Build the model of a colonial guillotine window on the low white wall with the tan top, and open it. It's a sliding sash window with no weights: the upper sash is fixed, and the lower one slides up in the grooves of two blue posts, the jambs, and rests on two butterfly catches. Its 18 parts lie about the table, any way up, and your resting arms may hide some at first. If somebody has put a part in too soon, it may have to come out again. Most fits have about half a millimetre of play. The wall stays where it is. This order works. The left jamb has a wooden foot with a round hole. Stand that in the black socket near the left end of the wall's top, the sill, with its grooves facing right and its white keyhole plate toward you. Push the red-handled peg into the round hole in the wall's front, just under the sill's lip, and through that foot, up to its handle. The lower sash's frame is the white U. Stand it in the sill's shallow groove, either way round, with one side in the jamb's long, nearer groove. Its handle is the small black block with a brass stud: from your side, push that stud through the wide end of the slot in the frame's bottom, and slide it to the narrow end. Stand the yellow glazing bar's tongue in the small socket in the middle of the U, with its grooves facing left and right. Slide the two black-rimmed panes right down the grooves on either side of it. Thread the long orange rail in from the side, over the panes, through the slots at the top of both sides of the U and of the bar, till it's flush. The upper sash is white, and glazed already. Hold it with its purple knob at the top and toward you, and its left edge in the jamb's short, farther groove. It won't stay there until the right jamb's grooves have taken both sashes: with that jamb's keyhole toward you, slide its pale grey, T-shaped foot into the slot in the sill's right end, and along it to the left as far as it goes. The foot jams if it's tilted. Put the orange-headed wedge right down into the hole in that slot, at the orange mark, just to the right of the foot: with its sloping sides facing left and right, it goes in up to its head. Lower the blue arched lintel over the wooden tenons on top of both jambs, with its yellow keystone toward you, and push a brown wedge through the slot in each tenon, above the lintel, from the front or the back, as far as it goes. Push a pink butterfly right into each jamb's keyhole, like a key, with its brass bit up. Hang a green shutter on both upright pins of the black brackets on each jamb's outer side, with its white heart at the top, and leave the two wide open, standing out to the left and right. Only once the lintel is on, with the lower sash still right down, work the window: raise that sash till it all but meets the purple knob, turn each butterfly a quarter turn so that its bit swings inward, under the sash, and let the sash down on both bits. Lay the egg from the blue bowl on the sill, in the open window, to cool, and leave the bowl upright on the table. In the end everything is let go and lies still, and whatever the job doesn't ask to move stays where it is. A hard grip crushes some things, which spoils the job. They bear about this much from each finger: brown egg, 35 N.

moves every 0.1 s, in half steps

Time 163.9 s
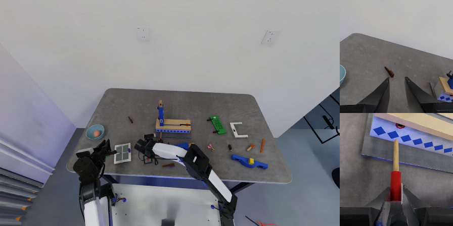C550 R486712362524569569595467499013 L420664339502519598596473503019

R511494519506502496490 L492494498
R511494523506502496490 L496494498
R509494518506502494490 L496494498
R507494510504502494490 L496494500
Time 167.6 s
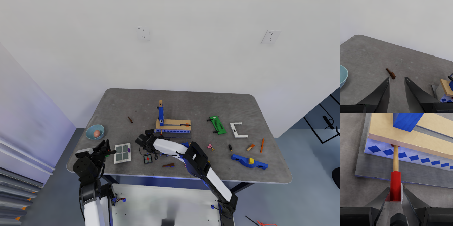C550 R487710370526566570594466497013 L419663339500518598596472505019

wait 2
R501500512
R501500520
R501500526
R501500526
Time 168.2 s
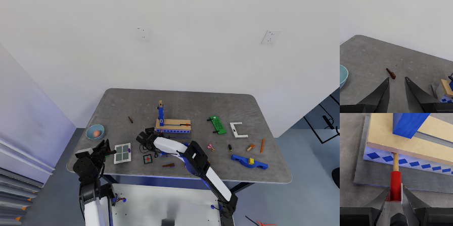C550 R487710373526566570594466497013 L419663339500518598596472505019

R501500526
R501498526
R501500516
R501500514
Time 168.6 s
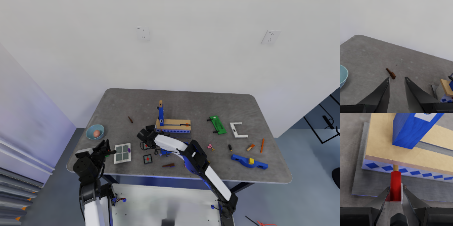C550 R487710377526567570594466497013 L419663339500518598596472505019

R501498514
R501498516
R501500512
R501500514
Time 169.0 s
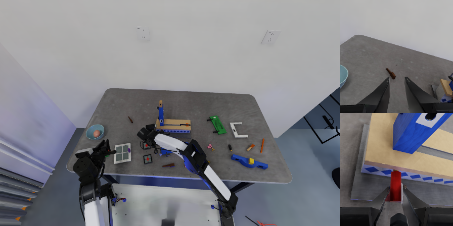C550 R488710379526567570594465498013 L419663339500518598596472505019

R499498518
R499498520
R499498514
R500498504
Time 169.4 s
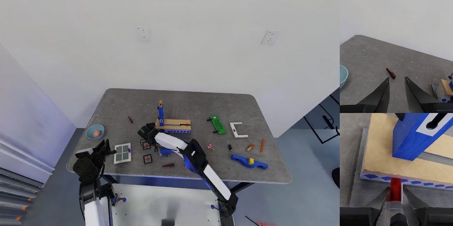C550 R488710381526567570594466498013 L419663339500518598596472505019

hold
hold
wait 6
R500500502500502500514
R500498504500502500513
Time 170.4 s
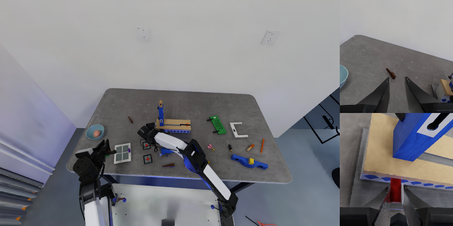C550 R488710382526566570594466497019 L419663339500518598596472505019

R500500502500500500510
R502504496
R500504494
R498498496
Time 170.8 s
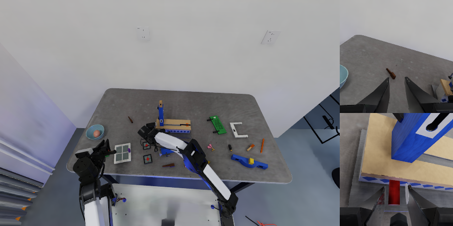C550 R488710382527566570594465497024 L419663339500518598596472505019

R495492488
R491484482
R491480478
R493480480
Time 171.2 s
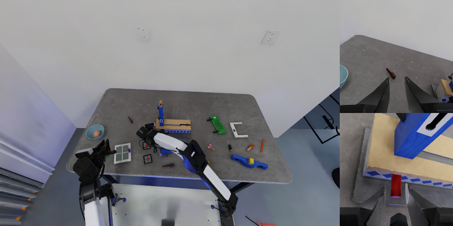C550 R486708379526567570594465499024 L419663339500518598596472505019

R499484484
R501484488
R509486489500504502500
R513490489500506502500
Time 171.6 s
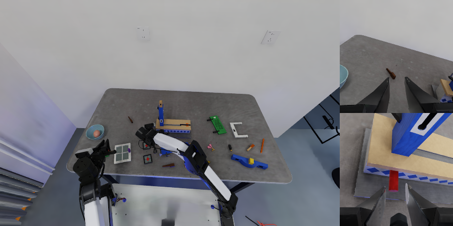C550 R486706377526567570594465498024 L419663339500518598596472505019

R516492491500508502500
R518492491500506502500
R518490491500506502508
R516488493500506504508
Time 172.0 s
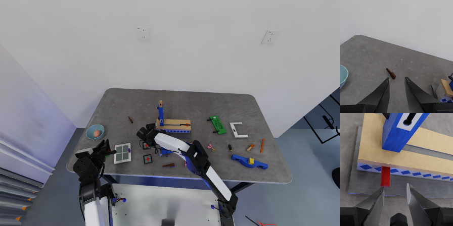C550 R489704375528568568594467495029 L419663339500518598596472505019

R523488489498508504500
R529488486496510506500
R533484484496510508500
R535484482496512508500
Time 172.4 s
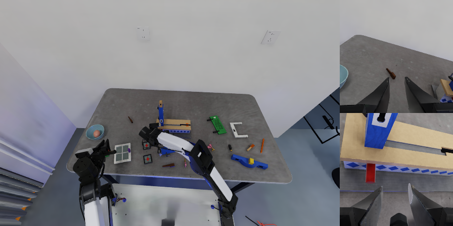C550 R494701373529569566595469490031 L419663339500518598596472505019

R541482478496514508500
R547480473494514508500
R556476469495518510500
R562472465495520512500
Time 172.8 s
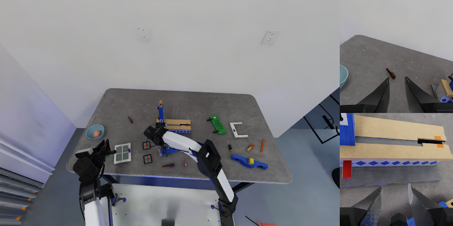C550 R502697369531571563595474483031 L419663339500518598596472505019

R554476469495518512500
R559482475495520512500
R569490480493522514500
R573490482493524514500
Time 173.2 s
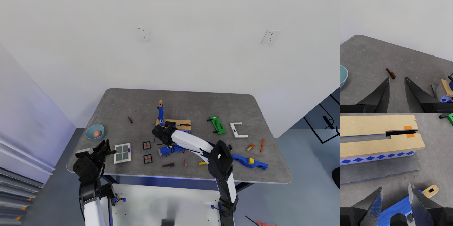C550 R514693364533575557594480472031 L419663339500518598596472505019

R572498492493524514500
R572510500493524514500
R577516508493524514500
R546508506497514510500
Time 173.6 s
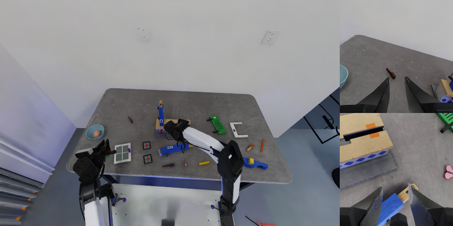C550 R530694364536581547589486457031 L419663339500518598596472505019

R544506506497514512500
R556510505495518514500
R575512510495524514500
R546508506497516510500
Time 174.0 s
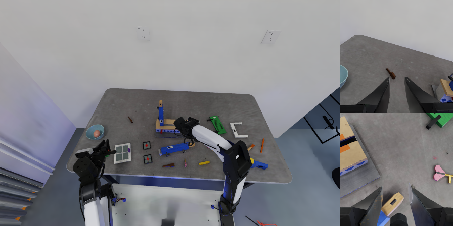C550 R541696365535584541584491446031 L419663339500518598596472505019

R542508504497514510500
R556510505495518514500
R575512510495522514500
R546508506497514510500
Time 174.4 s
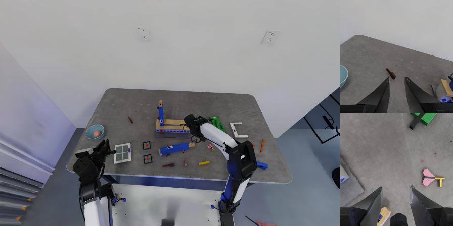C550 R553697367534588534577495436031 L419663339500518598596472505019

R542508504497512510500
R556508505495516514500
R575510510495522514500
R544506506497514510500
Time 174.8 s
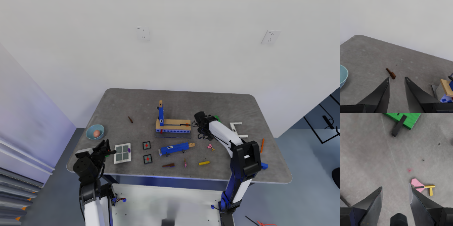C550 R563699368532590529569498428031 L419663339500518598596472505019

R540508504497512510500
R554512505495516512500
R575512508495520514500
R546508506497512510500
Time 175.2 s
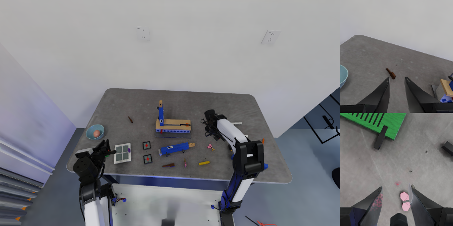C550 R575701369528593522560501420031 L419663339500518598596472505019

R542508508497512510500
R553510509495516512500
R573514508493522514500
R544510504495512510500
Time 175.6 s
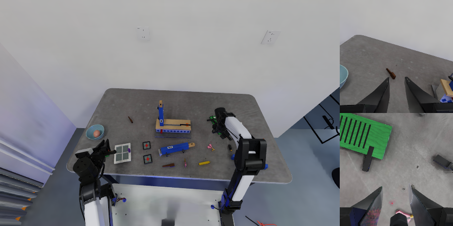C550 R586702372524595518549504413031 L419663339500518598596472505019

R542510502495512510500
R552510505495516514500
R572512506495522514500
R544508502495512510500
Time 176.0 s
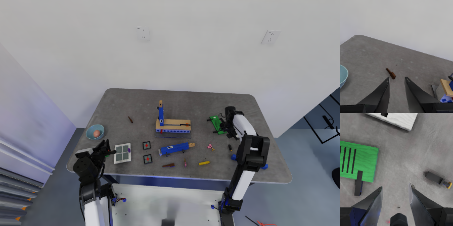C550 R597704373519597513538505408031 L419663339500518598596472505019

R540510504495510510500
R553514509495514514500
R571516508493522514500
R544512504495514510500
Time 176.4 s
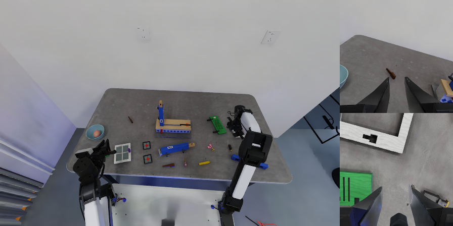C550 R609706375514599509528505404031 L419663339500518598596472505019

R538512502495512512500
R549514509495516514500
R562516507493520514500
R544514500493516510500
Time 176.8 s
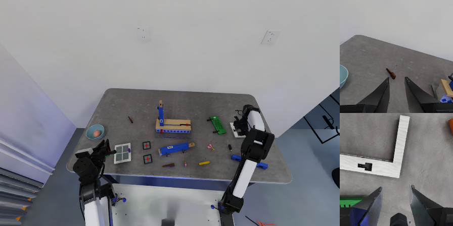C550 R618708378509599506519504402031 L419663339500518598596472505019

R530510500495512510500
R524508503497510510500
R524510501497510510500
R520510497494508508500
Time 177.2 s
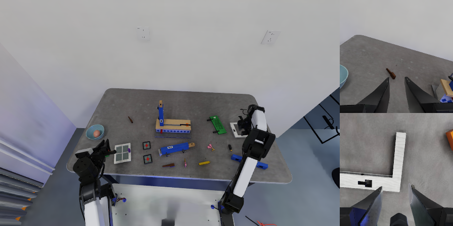C550 R625709379505600504511503401031 L419663339500518598596472505019

R514508497496506506500
R510506499496506506500
R510506499496506506500
R510508497496506506500
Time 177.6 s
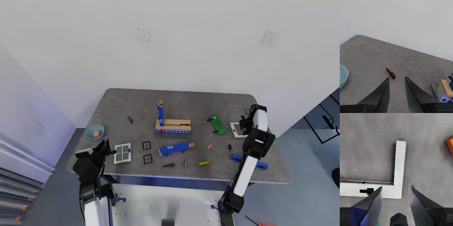C550 R628710380503600503509502400031 L419663339500518598596472505019

R510508495496506506500
R506506498498504504500
R500506496
R498504496
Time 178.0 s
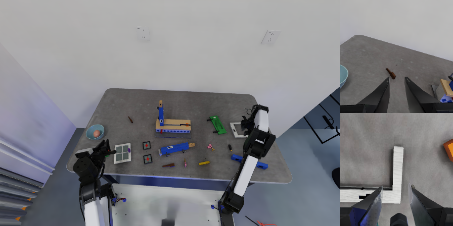C550 R630710379502600502507502400031 L419663339500518598596472505019

R498504498
R498504498
R496504498
R496504498
R498504498
hold
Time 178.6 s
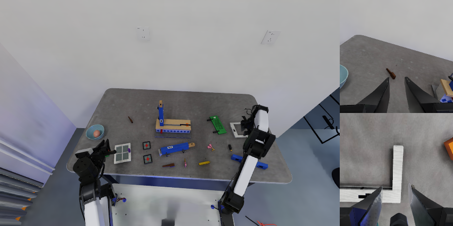C550 R629711379501600502506502400031 L419663339500518598596472505019

hold
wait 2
R500516498
R500528496498502500500
R500522500
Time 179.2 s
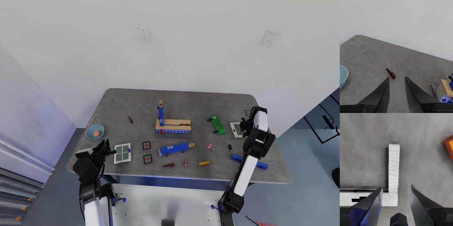C550 R629714378500600500506500400031 L419663339500518598596472505019

R502518504
R502520504
R502518504
R502516502
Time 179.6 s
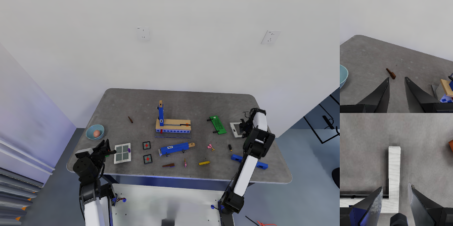C550 R629718378500600500505500400031 L419663339500518598596472505019

R500510502
R502510504
R502512504
R500516504
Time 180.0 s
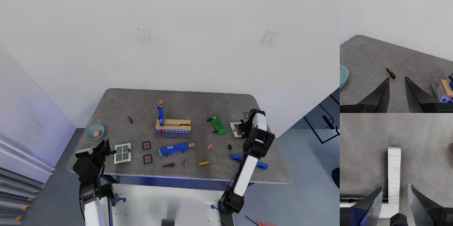C550 R629720378500600501505501400031 L419663339500518598596472505019

R500510502
R500504504
R502500504502500500469
R502500504502500500469
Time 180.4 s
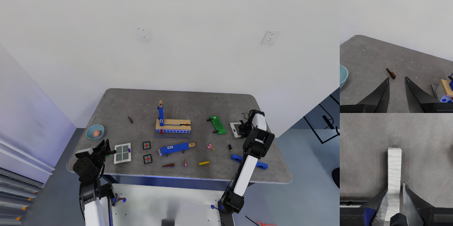C550 R629721378500600500505500400016 L419663339500518598596472505019

R502500504502500500483
R500500504500500500488
R500500502500500500488
R500500500500500500488
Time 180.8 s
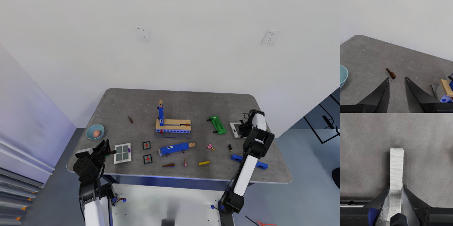C550 R629721379500600501505501400013 L419663339500518598596472505019

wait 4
R500478500
R500458498
R476448503508492492490
R454450506515484483490
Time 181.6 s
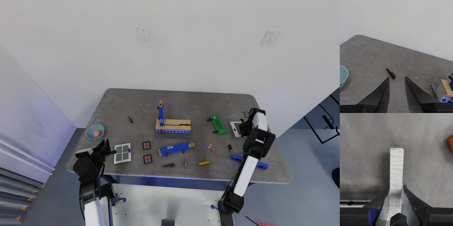C550 R628717378500600501505501400014 L419663339500518598596472505019

R439452515523476475490
R439458521527474473490
R443462519526476471490
R443462519528476470490
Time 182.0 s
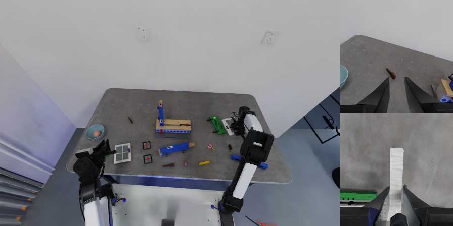C550 R612709379515597517524513404014 L419663339500518598596472505019

R443462519528476470490
R443460519528476470490
R443458519528478470490
R441456519528478470490
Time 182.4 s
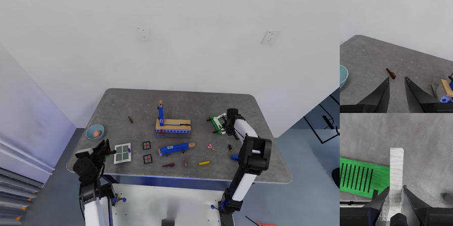C550 R601705380525591532539521411014 L419663339500518598596472505019

R441456519529478472490
R441456519529476472490
R441454519529478472490
R439454519528478470490
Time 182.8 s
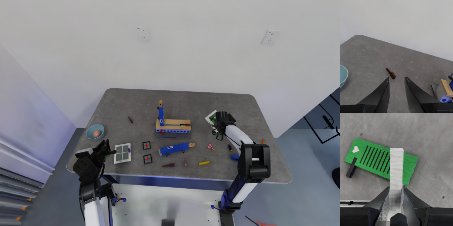C550 R588699382532581550556526422014 L419663339500518598596472505019

R439456517528478470490
R439458517529478472490
R439462517529478472490
R437466517531478472490
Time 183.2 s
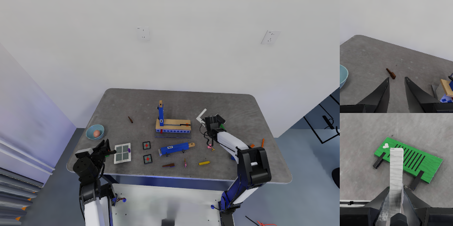C550 R575695384535566566572526436014 L419663339500518598596472505019

R435470515531478474490
R435468517531478474490
R433468518531478474490
R433472516531478474490
